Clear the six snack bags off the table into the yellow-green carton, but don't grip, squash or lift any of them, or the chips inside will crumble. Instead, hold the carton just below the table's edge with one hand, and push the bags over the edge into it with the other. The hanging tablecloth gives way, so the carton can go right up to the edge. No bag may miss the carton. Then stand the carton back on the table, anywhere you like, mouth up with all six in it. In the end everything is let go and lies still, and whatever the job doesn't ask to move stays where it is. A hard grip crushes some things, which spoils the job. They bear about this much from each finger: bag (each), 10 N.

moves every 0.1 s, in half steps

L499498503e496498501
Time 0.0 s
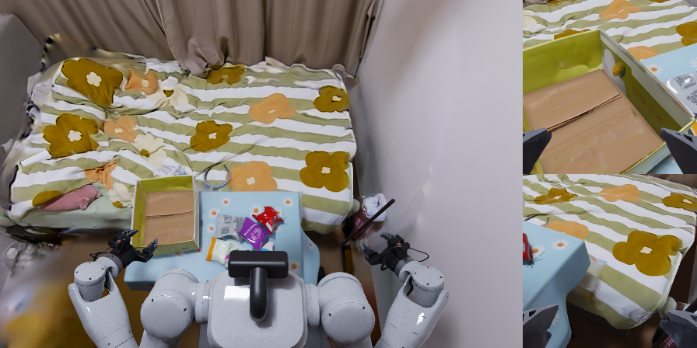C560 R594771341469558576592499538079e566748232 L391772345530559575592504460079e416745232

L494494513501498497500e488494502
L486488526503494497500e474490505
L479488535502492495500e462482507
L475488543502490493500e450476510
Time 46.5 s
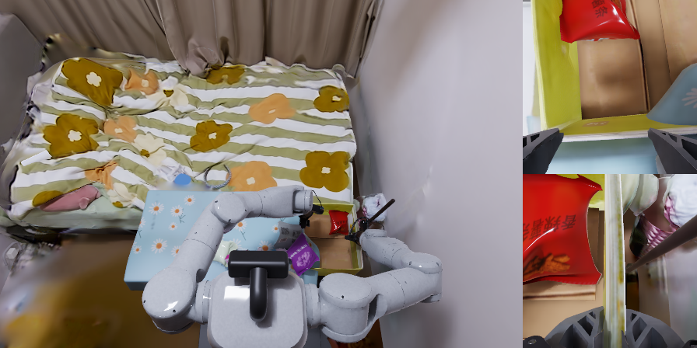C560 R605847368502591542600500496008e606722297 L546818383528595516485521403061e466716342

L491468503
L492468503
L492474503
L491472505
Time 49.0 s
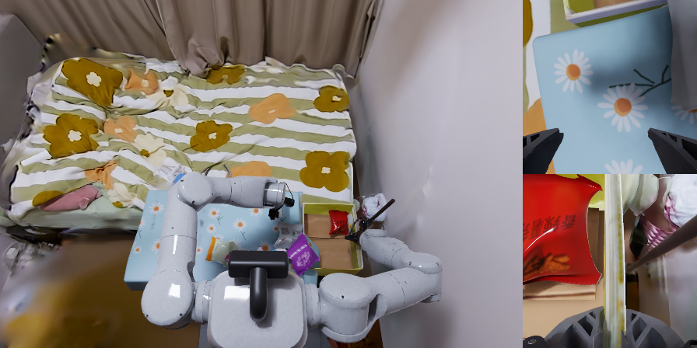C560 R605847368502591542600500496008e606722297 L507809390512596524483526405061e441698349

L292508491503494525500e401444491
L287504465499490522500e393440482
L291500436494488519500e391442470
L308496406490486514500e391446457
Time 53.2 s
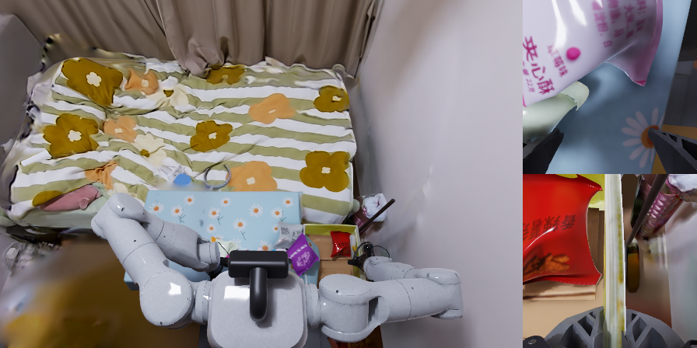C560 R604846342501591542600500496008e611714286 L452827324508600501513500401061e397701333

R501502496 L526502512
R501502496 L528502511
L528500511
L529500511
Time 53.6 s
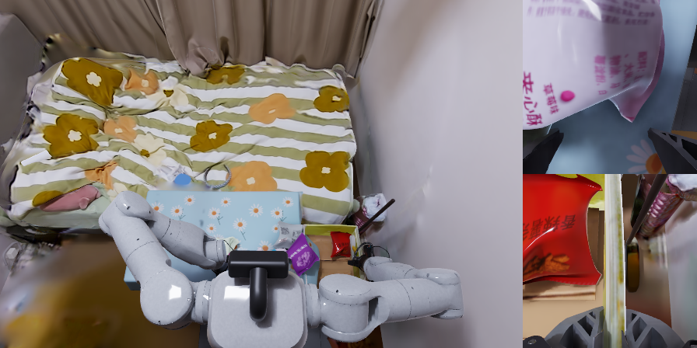C560 R604847341501591542600500497008e611714286 L458827326508600501513500401061e400703335

L527502509
L527502509
L529502509
L529500509
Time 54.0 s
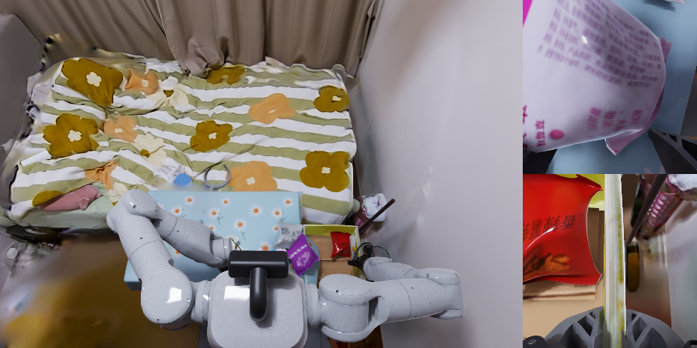C560 R604847341501591542600500497008e611714286 L463827327508600501513500401061e404705337

L528500507
L528500507
L530502506
L530502506
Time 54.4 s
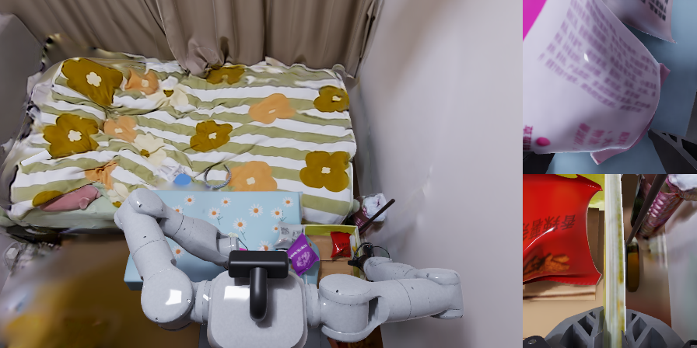C560 R604847341501591542600500497008e611714286 L469827328508600501513500401061e408707340

L528502507
L528500507e529502515
L530500506e531500516
L531500508
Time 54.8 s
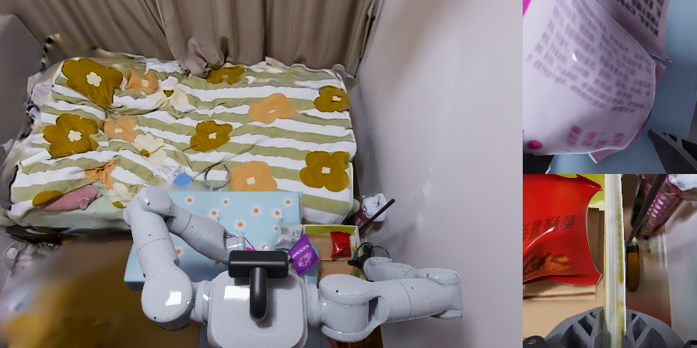C560 R604847341501591542600500497008e611714286 L475827329508600501513500401061e413708342

L529500509
L516500503
L516500503
L518502504
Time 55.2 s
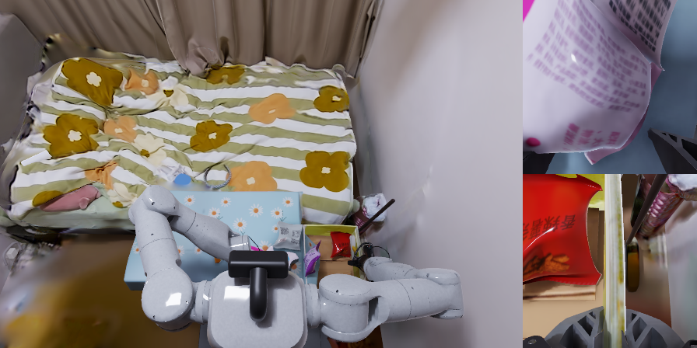C560 R604847341501591542600500497008e611714286 L479827330508600501513500401061e416709343

L521502505e528496511
L518502504e528494511
L515500507
L514500508
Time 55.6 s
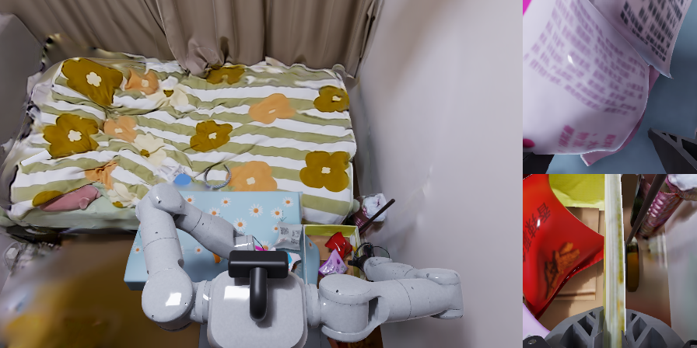C560 R604847341501591542600500497008e611714286 L482827330508600501513500401061e420708345

L513500506
L511500502
L511500500
L510500503
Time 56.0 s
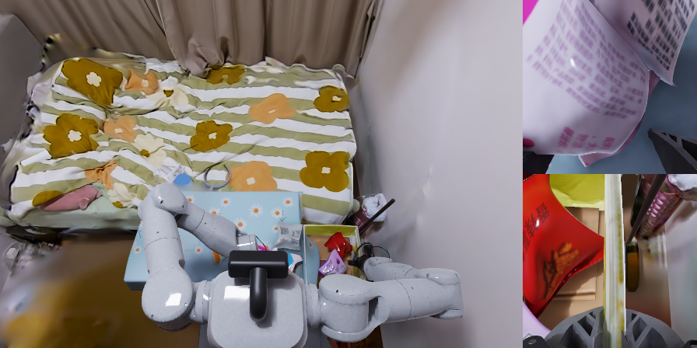C560 R604847341501591542600500497008e611714286 L484827331508600501513500401061e422709345

L510502503e517492506
L510502503e520492508
L507500506
L507500506
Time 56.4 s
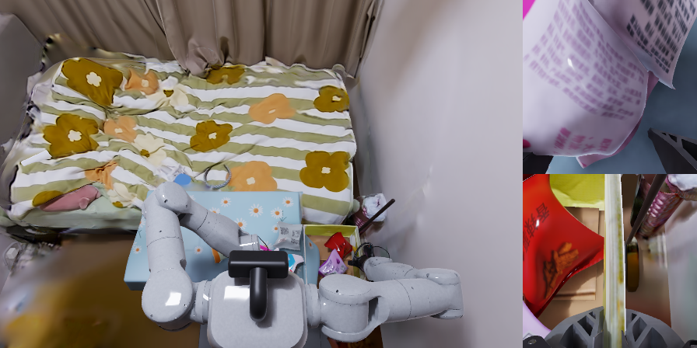C560 R604847341501591542600500497008e611714286 L486827331508600501513500401061e424708346

L508500504
L510500503
L508500504
L508500504
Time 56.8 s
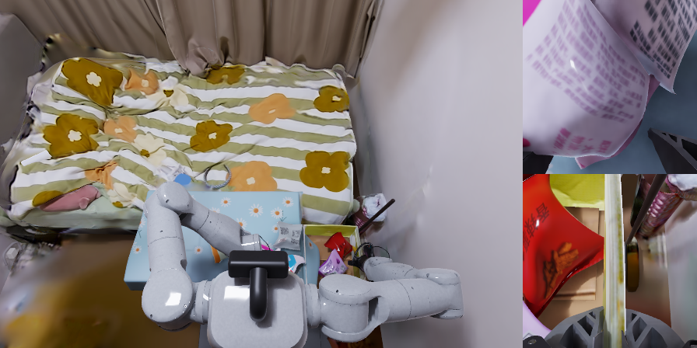C560 R604847341501591542600500497008e611714286 L487827331508600501513500401061e426708346

L509500501
L509500501
L509502501
L507502502e514494503
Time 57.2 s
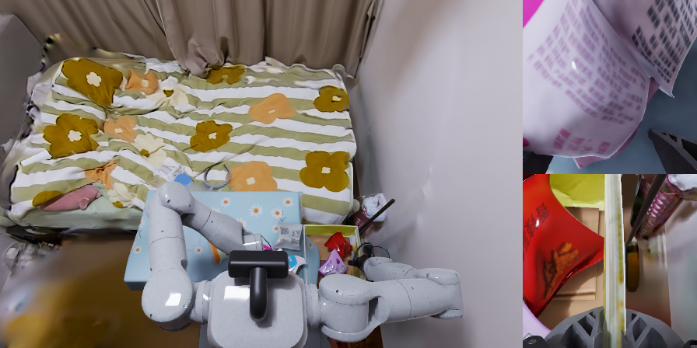C560 R604847341501591542600500497008e611714286 L489827331508600501513500401061e427709347

Le512492504
L498500505
L497500503
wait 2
L513500506500502500500
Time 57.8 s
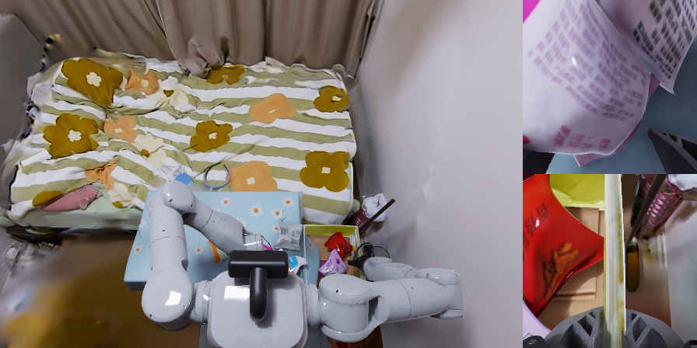C560 R604847341501591542600500497008e611714286 L489827331508600501513500401061e428708347

L524500508500504500500
L529498509500506500500
L523498504500506500500
L525500506501506502500
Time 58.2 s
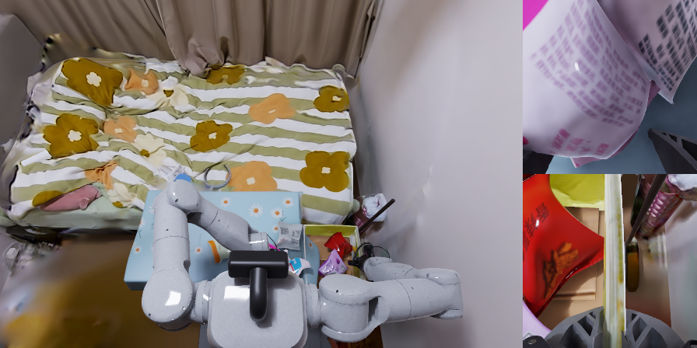C560 R604847341501591542600500497008e611714286 L494827333508600501509500400061e433708348

L528500507501506502500e538494505
L532500505500506500500e538492505
L524500508500506500500
L524500508500506500500
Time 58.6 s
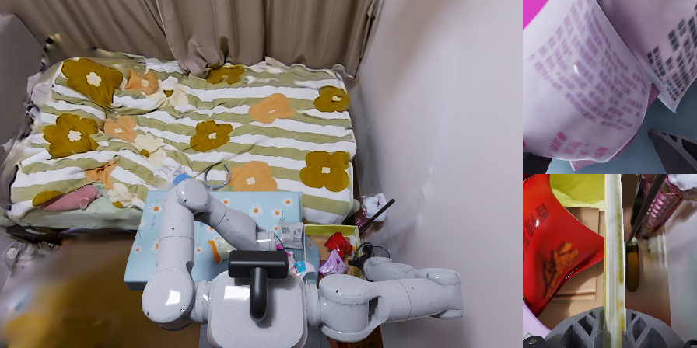C560 R604847341501591542600500497008e611714286 L500827334507600500505499400061e440707348

L528498507
L532498505500504500500
L529500502500504500500e539492501
L528500500e539492501
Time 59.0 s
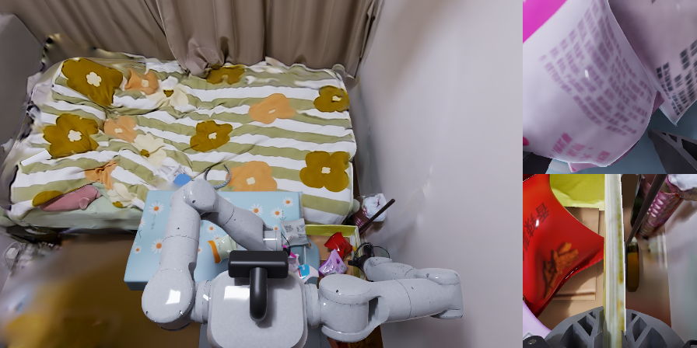C560 R604847341501591542600500497008e611714286 L506827334507600500502499400061e445707349

L527500505
L529500504
L528500500
L528502496
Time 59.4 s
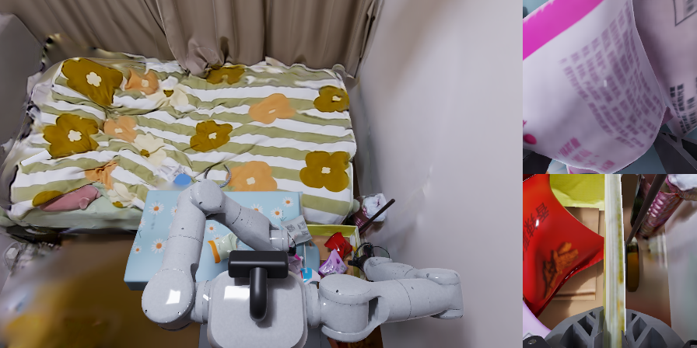C560 R604847341501591542600500497008e611714286 L511827335507600501502500400061e451707348

L530502495e535496496
L532500495e538494494
L527500503
L525500504
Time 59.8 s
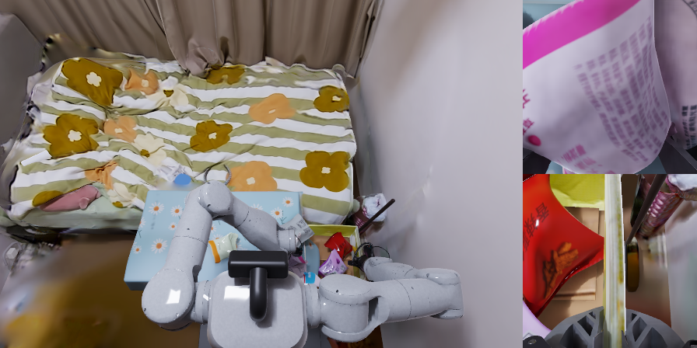C560 R604847341501591542600500497008e611714286 L517827335507600500502500400061e457706347

L527500499
L530500495
L528500496
L531500497
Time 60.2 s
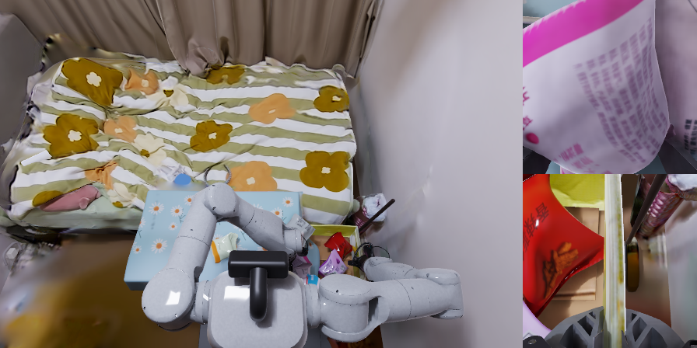C560 R604847341501591542600500497008e611714286 L522827335507600501502500400061e460708346

L531500497
L532500495
L528502496
L528502496
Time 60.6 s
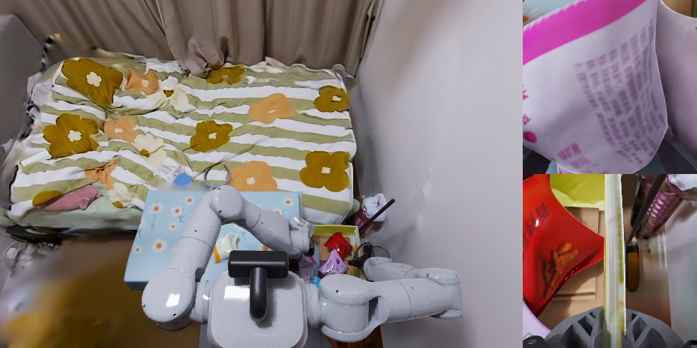C560 R604847341501591542600500497008e611714286 L528827335507600501502500400061e465709345

L529500498
L532500495
L528500496
L528500496
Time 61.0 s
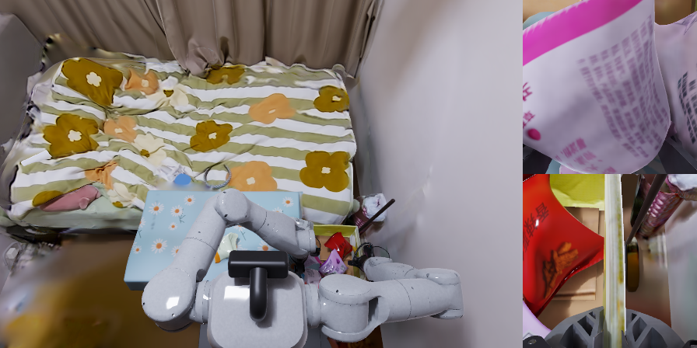C560 R604847341501591542600500497008e611714286 L533827335507600501502500400061e469710343

L528500496
L532500495
L528502496
L528500496
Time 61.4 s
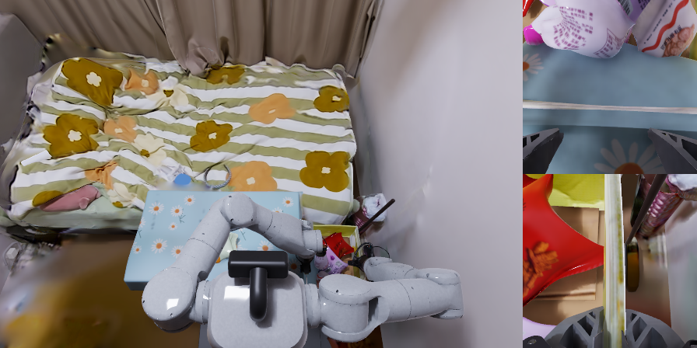C560 R604847341501591542600500497008e611714286 L539827335507600500502500400061e473712341

L529500498
L531500497
L527502499
L526502497
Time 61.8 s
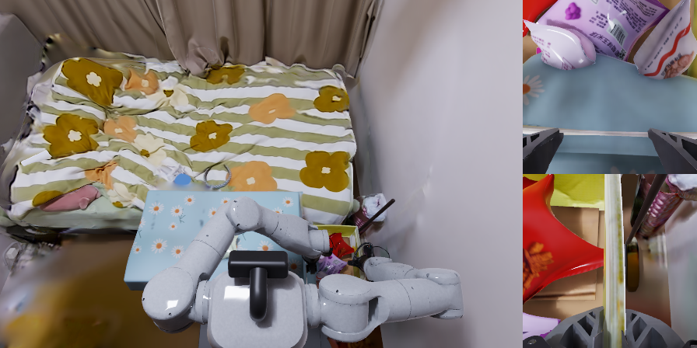C560 R604847341501591542600500497008e611714286 L545827335507600500502500400061e478713338

L528502496
L528502496
L525502497
L513490500e502508495
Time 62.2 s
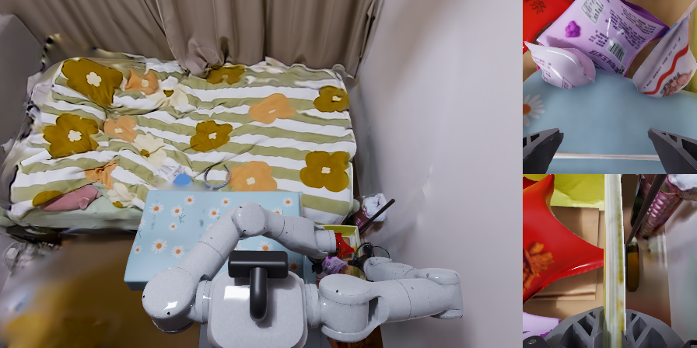C560 R604847341501591542600500497008e611714286 L550826335507600501502500400061e481714335

L505476496
L501470496
L499472498
L496474501
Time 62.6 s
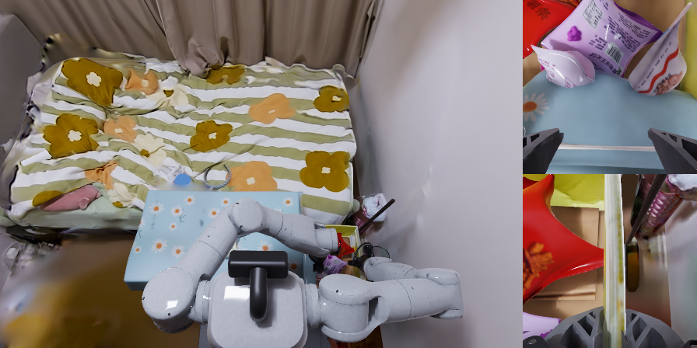C560 R604847341501591542600500497008e611714286 L550821335507600500502500400061e480712337

L494472500
L491472499
L491472499
L491474499
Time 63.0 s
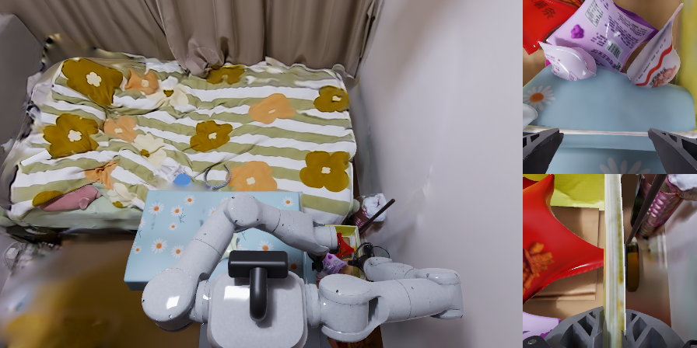C560 R604847341501591542600500497008e611714286 L548816335507600500502500400061e477708339

L492474501
L491472499e498466507
L491470499e500460506
L491472503
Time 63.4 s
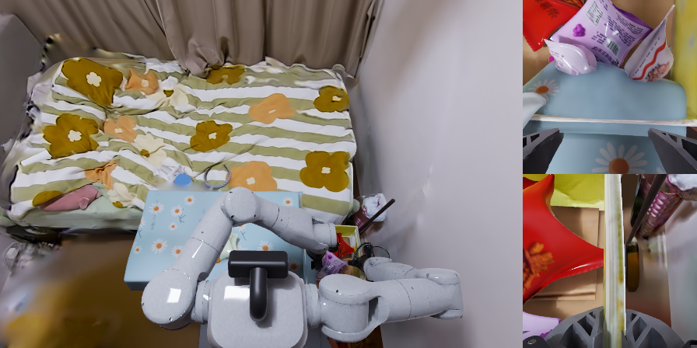C560 R604847341501591542600500497008e611714286 L547810335507600500502500400061e476703341

L492476501
L496486501
L498496501
hold
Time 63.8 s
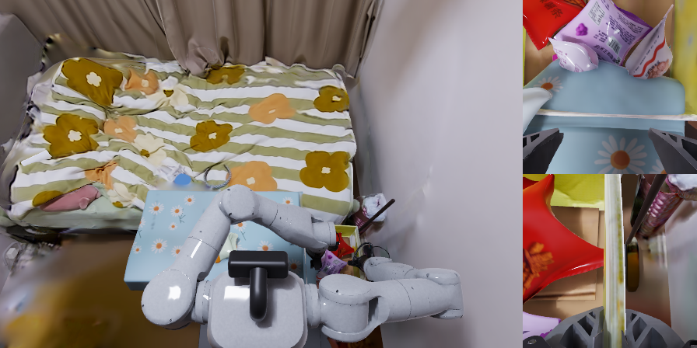C560 R604847341501591542600500497008e611714286 L546808335507600500502500400061e475701342

hold
L486502509501500502500e494496502
L454508542506500504500e477488513
L406518586516500509500e453476522
L355522617519498512500e427462529
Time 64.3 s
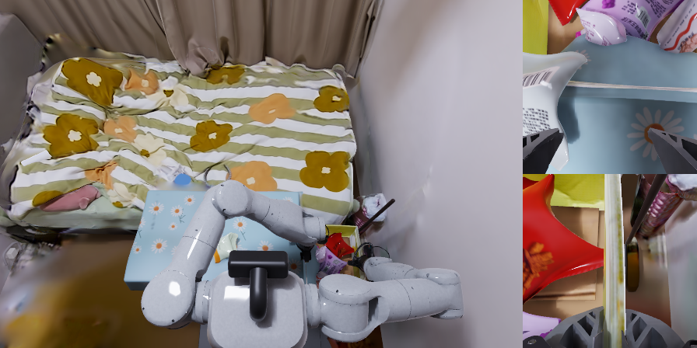C560 R604847341501591542600500497008e611714286 L537810344505600505502505400061e470698344

L312516626518496515500e404448529
L276506620517494517500e387438522
L255496594512492517500e374432510
L249488553505492513500e366430494
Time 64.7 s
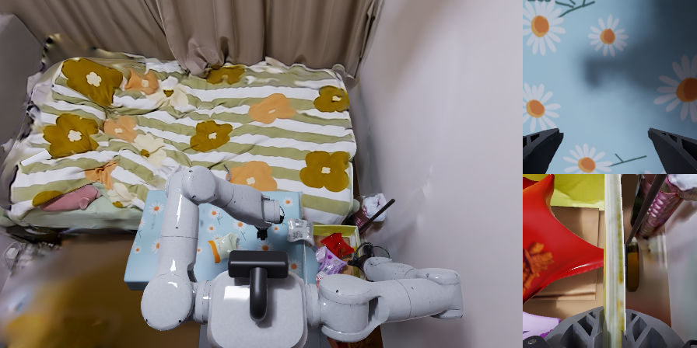C560 R604847341501591542600500497008e611714286 L487811369493598518504518402061e443685348

L259482509496490508500e362430478
L286480463490488502500e364438460
L327480429488486496500e373448449
L373484404483486489500e385460442
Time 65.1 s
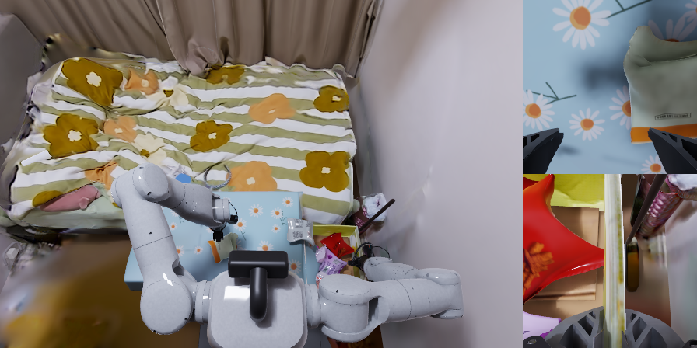C560 R604847341501591542600500497008e611714286 L447807361494599511512511401061e417673340

L419486395484490485500e402472440
L456488403488492483500e422482443
L482490421488492485500e444490457
L494494453492494490500e467496474
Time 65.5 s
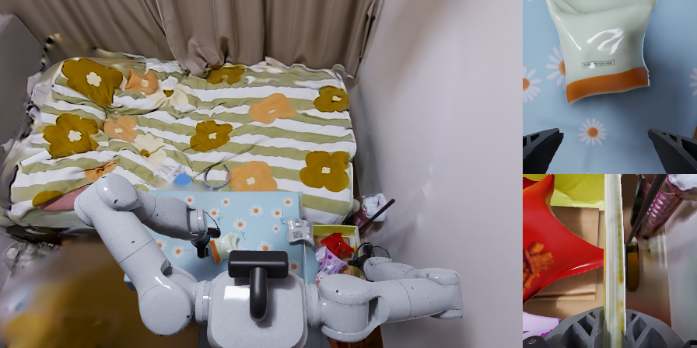C560 R604847341501591542600500497008e611714286 L439805344504600502518501402061e402669330

L498498484e488498490
L499500496
hold
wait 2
R500500513 L500512500
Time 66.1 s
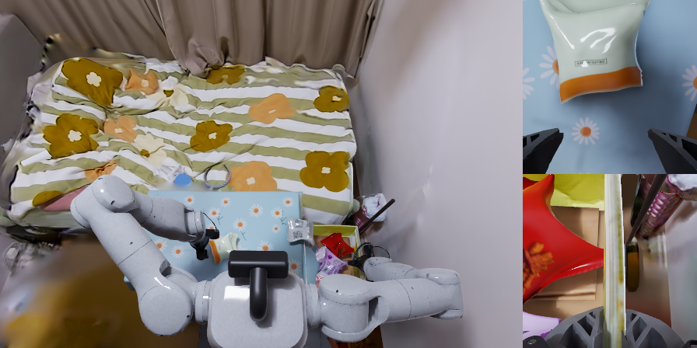C560 R604847341501591542600500497008e611714286 L439805343505600501519500402061e400670329

R500500523 L499524503
R500496534 L497530503
R501496532 L497526503
R500498530 L497526503
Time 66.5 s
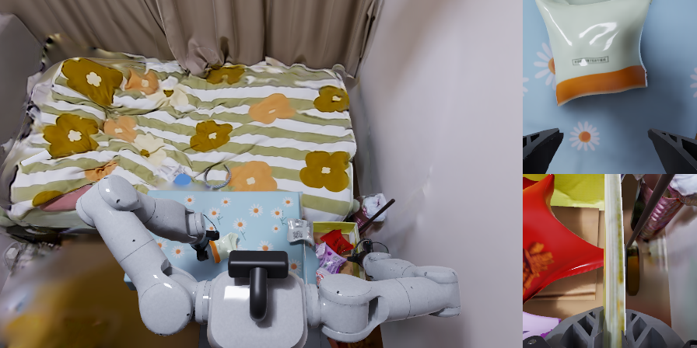C560 R604847345501591542600500497008e611716288 L438810343505600501519500402061e401674332

R501498532 L498528505
R500496536499502498492 L498530505
R502496533 L498530505
R500496523 L497530503
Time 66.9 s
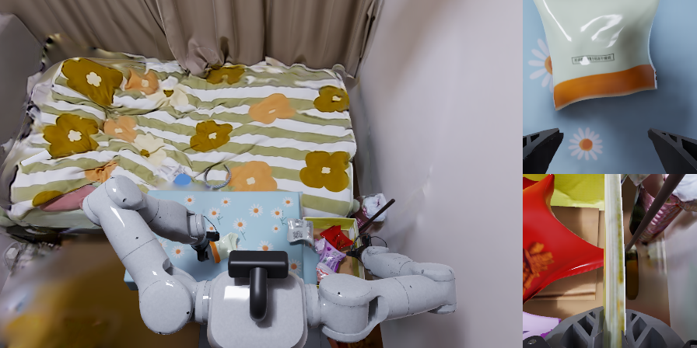C560 R604847351502591541600499496008e610717290 L438816344505600501519500402061e402678334

R502498510 L497530503
R501498504 L499530503
R501498504 L499528504
R501498504 L502528506
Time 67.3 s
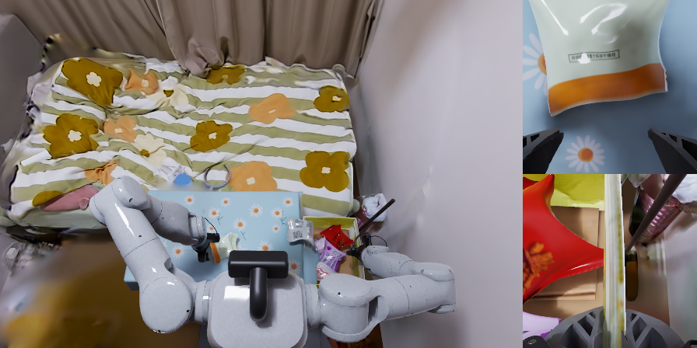C560 R604847351502591541600499496008e610717290 L437821345505600501519500402061e403683336

R499498504 L507530506
L508530505
L508524504
L515514505500502500500
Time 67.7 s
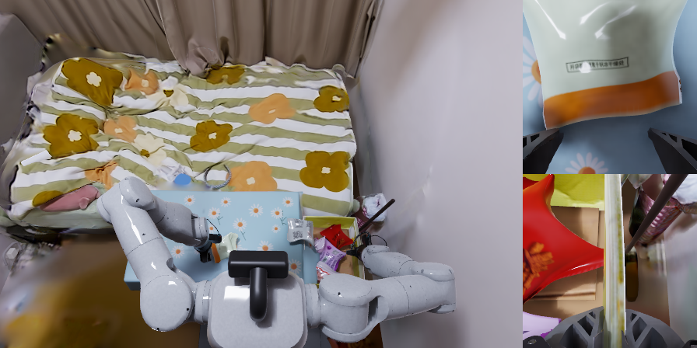C560 R604847351502591541600499496008e610717290 L439826346505600501519500402061e405687338

L525506506
L530502506
L528502507
L528502507
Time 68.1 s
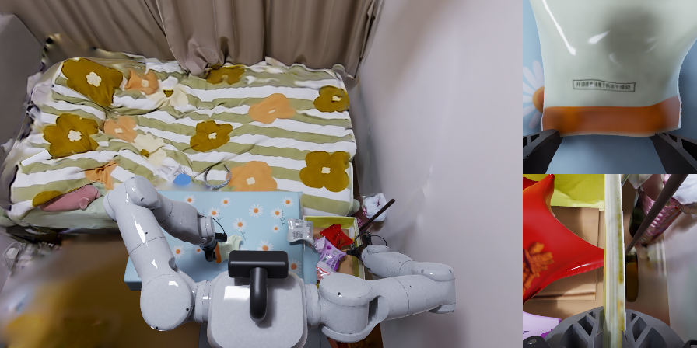C560 R604847352502591541600499496008e610717290 L444826347505600501518500402061e408689340

L528502507
L530502506
L527502505
L527502505
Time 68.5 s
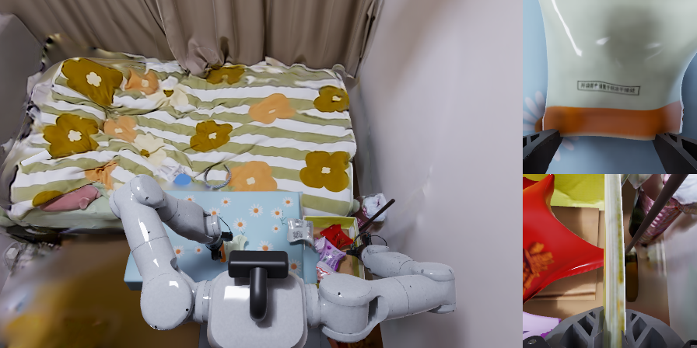C560 R604847352502591541600499496008e610717290 L449826348505600501518500402061e411690342

L530502506
L532502505
L528502507
L527502505500502500500
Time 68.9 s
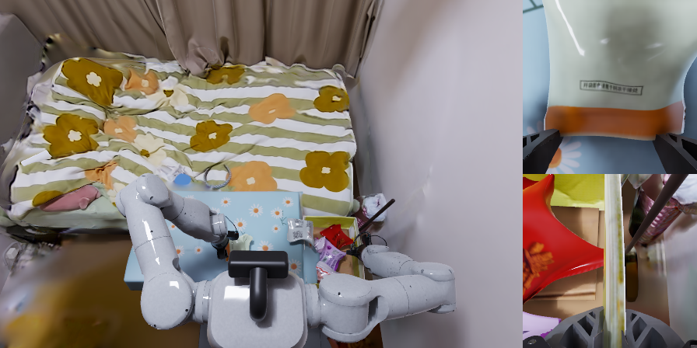C560 R604847352502591541600499496008e610717290 L455827349505600501518500402061e414691343

L530502506
L530502506
L528502507
L527502505
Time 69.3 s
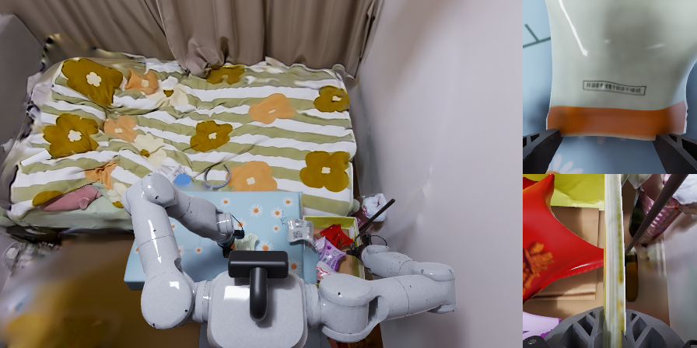C560 R604847352502591541600499496008e610717290 L461827350505600501517500402061e418693345

L530502506
L532502505
L530502506
L527502505
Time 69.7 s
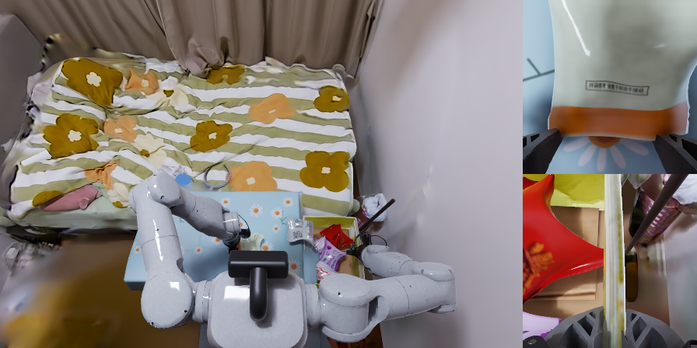C560 R604847352502591541600499496008e610717290 L467827351505600501517500402061e421694346

L528502507
L530502506500502500500
L529500504
L529500504
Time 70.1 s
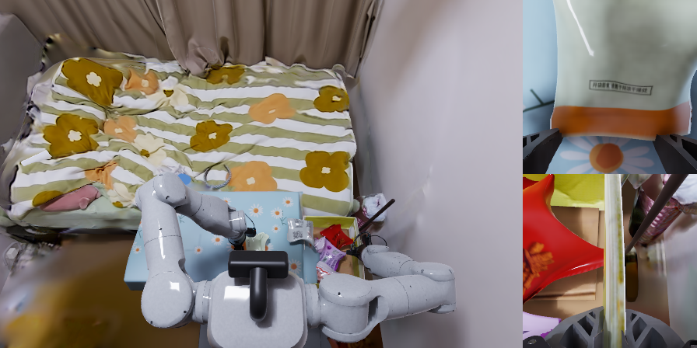C560 R604847352502591541600499496008e610717290 L472826353505600501516500401061e425695347

L529502504
L532502505
L529502504
L530502506
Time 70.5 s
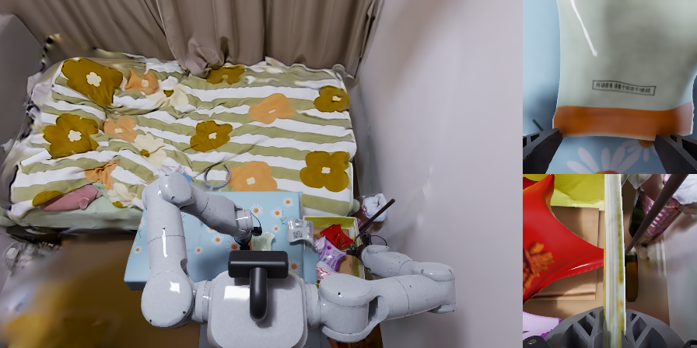C560 R604847352502591541600499496008e610717290 L478827354505600501516500401061e429696348

L529502504
L532502505
L529502504
L529502504
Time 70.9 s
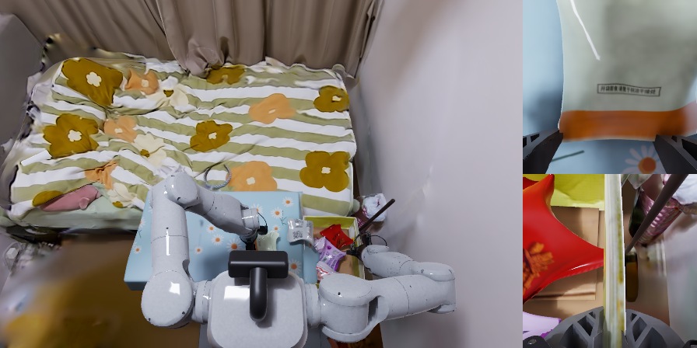C560 R604847352502591541600499496008e610717290 L484827355505600501516500401061e433698349

L529502504500502500500
L530500506
L529500504
L529502504
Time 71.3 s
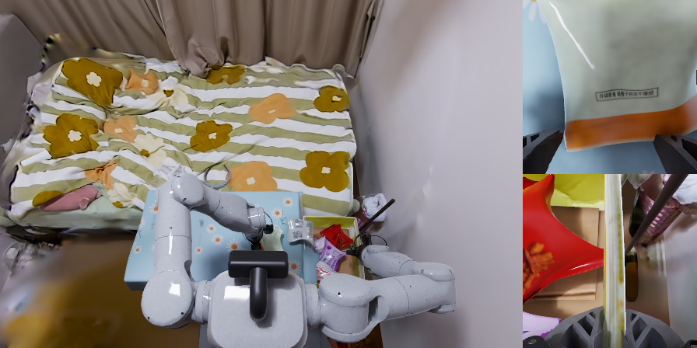C560 R604847352502591541600499496008e610717290 L489827356505600501515500401061e437699349

L531502504
L531502504
L529502504
L529502502
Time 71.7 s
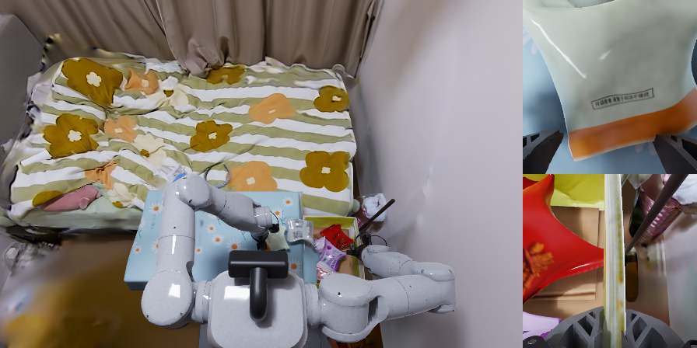C560 R604847352502591541600499496008e610717290 L495827357505600501515500401061e441700349

L529500504
L531500504500502500500
L529502504
L530502502
